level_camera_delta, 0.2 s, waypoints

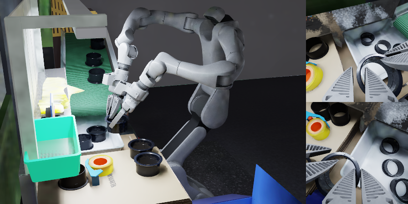R -215 684 1676, -27 93 -26, -70 0 71, 13. L -190 686 1582, -58 81 11, 17 -1 99, 35. Camera 945, 0 34 94, 100 0 0

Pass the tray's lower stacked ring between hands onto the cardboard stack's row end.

R500500500499501500487 L501504500500500500465
